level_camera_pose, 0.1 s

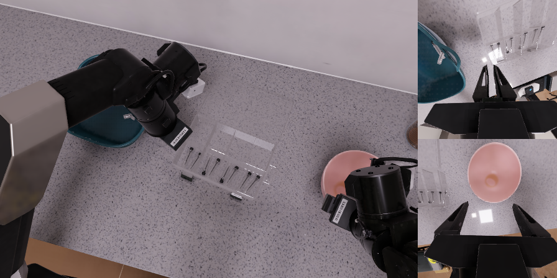R 258 606 102, 18 90 40, 91 0 -40, 94. L -71 640 253, 17 99 2, 75 -12 -65, 15. Camera 748, 0 93 36, 100 0 0
R565652276518590540591500460094 L482660313517599502575488435015

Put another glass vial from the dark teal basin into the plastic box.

R564652276518590540591500460095 L468659323519598505563491423023
